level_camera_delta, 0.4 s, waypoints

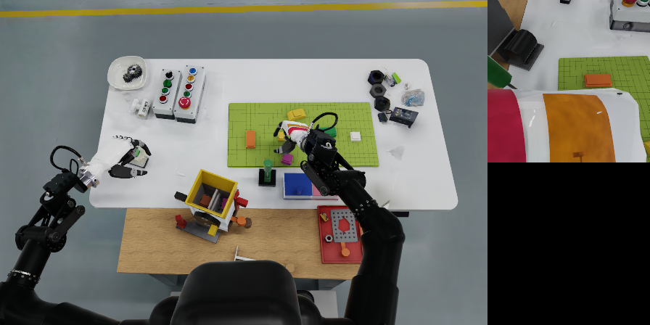R 81 1082 551, -77 63 0, 2 2 100, 48, tips -72 105 182, -80 179 201, -69 120 145, -87 120 134, -108 124 127. L -285 980 438, 83 56 -8, 14 -6 99, 46, tips -1 134 173, 3 203 183, 17 144 132, 32 153 122, 53 161 116. Camera 1207, -1 91 41, 100 2 0

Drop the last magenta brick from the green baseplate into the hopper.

R525542497497519504506t500501500 L500500500500500500503i500499500r500500500
